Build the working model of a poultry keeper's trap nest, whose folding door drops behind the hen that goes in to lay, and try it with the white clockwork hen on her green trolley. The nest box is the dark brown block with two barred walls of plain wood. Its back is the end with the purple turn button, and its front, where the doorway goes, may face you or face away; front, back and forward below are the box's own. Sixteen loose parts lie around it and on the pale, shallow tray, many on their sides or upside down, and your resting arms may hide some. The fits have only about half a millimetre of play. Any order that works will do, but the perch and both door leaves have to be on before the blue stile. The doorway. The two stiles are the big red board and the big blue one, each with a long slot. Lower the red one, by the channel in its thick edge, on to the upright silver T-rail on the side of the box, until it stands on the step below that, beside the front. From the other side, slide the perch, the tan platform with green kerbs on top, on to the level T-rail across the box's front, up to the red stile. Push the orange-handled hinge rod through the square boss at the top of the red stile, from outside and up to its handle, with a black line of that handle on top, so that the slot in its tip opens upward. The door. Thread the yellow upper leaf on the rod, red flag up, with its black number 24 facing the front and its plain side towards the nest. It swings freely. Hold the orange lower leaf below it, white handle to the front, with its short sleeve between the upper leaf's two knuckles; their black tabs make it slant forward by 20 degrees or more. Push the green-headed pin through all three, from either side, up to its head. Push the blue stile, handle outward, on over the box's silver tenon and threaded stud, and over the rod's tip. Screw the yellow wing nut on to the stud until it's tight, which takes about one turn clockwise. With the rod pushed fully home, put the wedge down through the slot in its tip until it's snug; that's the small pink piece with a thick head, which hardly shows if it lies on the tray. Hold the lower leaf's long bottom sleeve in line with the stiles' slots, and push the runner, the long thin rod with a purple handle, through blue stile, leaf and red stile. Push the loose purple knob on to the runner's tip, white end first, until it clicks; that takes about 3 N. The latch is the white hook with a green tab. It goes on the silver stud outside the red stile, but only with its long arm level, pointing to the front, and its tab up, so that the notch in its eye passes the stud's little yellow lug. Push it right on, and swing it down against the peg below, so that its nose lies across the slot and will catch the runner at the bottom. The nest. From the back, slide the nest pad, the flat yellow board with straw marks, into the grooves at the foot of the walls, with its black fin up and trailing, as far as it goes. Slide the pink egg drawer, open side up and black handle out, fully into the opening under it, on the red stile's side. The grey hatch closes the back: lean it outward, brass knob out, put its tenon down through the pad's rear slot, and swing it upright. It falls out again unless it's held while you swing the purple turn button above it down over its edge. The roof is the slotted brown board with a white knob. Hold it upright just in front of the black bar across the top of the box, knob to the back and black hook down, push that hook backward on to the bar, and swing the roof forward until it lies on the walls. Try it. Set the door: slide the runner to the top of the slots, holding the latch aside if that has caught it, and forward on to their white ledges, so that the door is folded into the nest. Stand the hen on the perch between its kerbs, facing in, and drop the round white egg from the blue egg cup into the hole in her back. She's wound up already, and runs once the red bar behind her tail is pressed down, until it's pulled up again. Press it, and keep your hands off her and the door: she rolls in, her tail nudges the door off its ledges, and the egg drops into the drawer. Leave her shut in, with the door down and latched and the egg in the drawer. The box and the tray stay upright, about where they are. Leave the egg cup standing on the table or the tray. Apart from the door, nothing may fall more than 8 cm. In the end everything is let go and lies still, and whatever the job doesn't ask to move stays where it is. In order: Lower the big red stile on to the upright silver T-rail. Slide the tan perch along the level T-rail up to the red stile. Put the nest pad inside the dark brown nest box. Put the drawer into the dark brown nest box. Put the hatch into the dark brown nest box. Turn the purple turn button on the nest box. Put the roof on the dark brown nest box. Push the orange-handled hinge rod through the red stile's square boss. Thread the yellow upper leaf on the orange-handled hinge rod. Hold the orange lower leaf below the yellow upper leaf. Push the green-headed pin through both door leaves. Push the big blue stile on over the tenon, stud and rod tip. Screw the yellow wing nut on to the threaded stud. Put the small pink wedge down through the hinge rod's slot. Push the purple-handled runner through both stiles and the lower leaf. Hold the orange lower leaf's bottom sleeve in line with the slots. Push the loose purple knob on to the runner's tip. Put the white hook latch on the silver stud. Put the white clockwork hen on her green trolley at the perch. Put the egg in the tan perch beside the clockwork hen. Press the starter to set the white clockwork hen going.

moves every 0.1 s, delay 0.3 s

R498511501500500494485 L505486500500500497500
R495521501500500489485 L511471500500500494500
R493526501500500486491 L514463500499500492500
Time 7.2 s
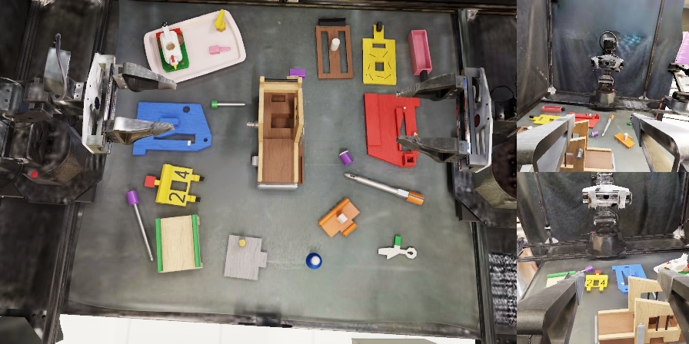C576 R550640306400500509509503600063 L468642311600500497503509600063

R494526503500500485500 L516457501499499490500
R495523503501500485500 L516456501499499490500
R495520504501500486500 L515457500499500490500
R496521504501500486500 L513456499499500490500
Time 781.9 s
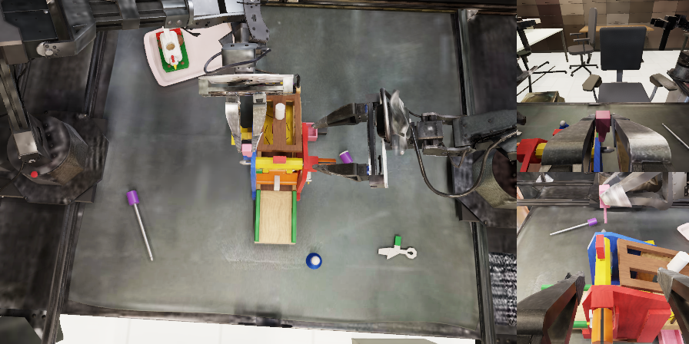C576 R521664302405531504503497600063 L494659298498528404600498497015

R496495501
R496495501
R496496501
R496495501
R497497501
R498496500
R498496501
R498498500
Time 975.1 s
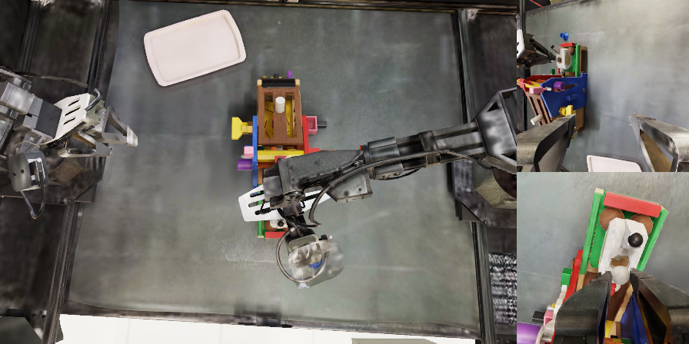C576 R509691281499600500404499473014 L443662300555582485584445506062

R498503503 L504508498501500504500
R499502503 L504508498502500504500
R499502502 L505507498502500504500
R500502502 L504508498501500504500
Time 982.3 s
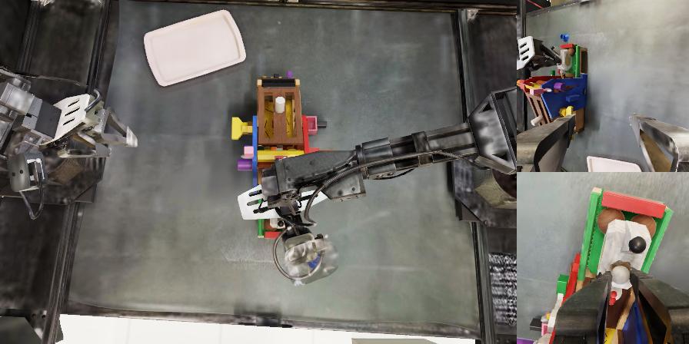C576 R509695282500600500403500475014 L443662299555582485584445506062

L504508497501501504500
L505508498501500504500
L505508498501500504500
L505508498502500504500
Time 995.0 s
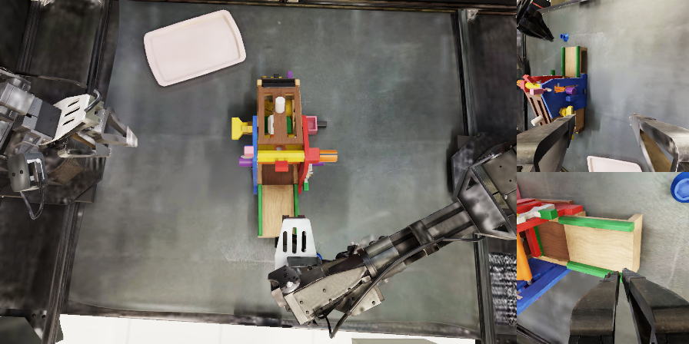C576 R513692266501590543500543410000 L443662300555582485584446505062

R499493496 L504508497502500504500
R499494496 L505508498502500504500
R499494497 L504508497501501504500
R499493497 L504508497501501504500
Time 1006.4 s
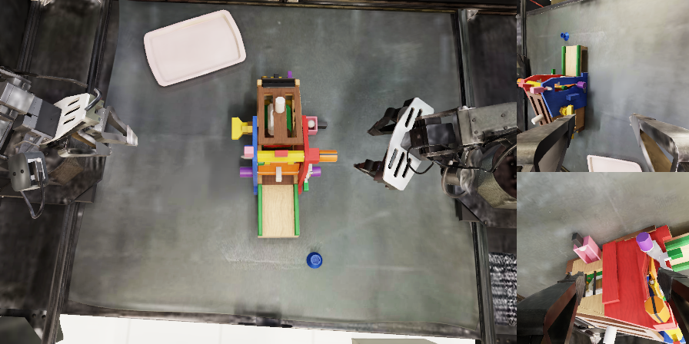C576 R547680304466593515458500409062 L443662300555582485583445506062

L505508498501500504500
L504508499502500504500
L504508498502500504500
L504508498502500504500
L504508498501500504500
L504508498501501505500
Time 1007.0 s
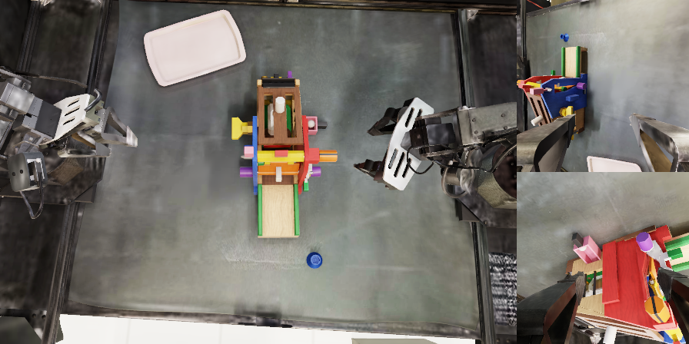C576 R547680304466593515458500409062 L443662300555582485583445506062

L504508498501500505500
L504508498501500504500
L505508498502500504500
L505508498502500504500
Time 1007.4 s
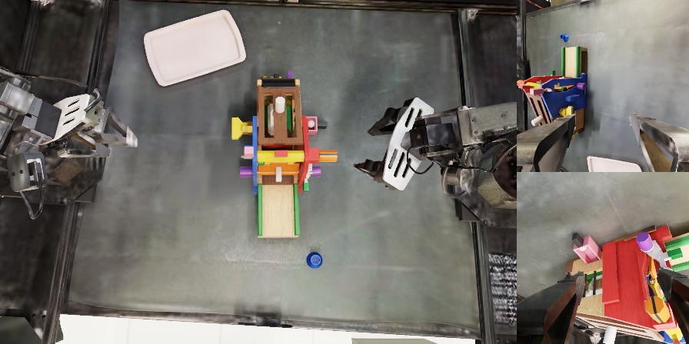C576 R547680304466593515458500409062 L443662300555582485584445506062

L504508497501500504500
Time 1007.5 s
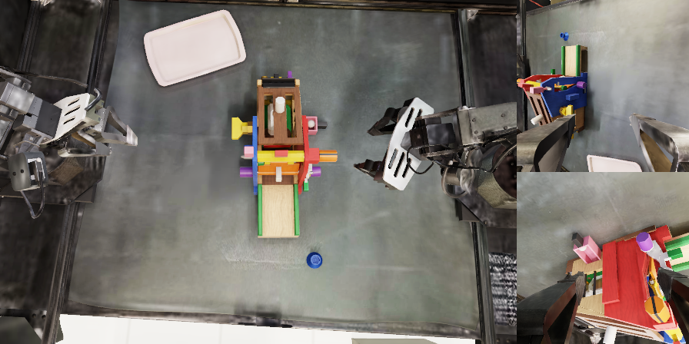C576 R547680304466593515458500409062 L443662300555582485584445506062

done
